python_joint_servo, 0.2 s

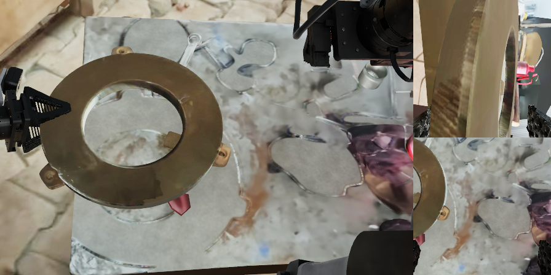R joints -13 77 98 -85 -6 -13, 271 -270 308, 44 1 -90, 2 -100 0, 94. L joints 9 122 48 11 72 -23, 366 124 22, 29 -92 -27, -2 -29 96, 68. Camera -119 2 719, 53 -16 -83, -9 -99 14
right.servo_j([-0.227, 1.339, 1.710, -1.487, -0.109, -0.224])
right.gripper.move(0.094)
left.servo_j([0.161, 2.121, 0.845, 0.199, 1.248, -0.401])
left.gripper.move(0.068)

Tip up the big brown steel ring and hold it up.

left.servo_j([0.137, 2.132, 0.836, 0.330, 1.186, -0.490])
